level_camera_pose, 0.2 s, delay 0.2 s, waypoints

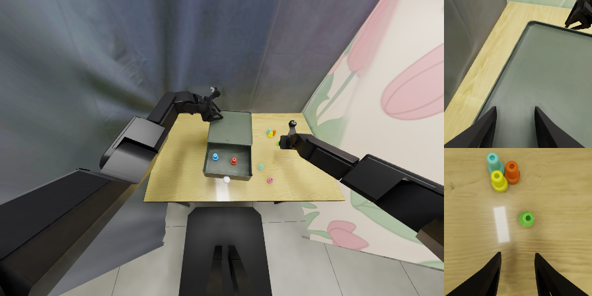R 344 587 361, 4 89 45, 100 -1 -7, 35. L -10 446 445, 75 62 23, 28 1 -96, 40. Base. Camera 672, 0 87 49, 100 0 0
R586647340504589545600499493035 L498612361575562523528501404040 B500500500

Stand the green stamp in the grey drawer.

R588648342505589545600499491036 L498614360574563523529501404040
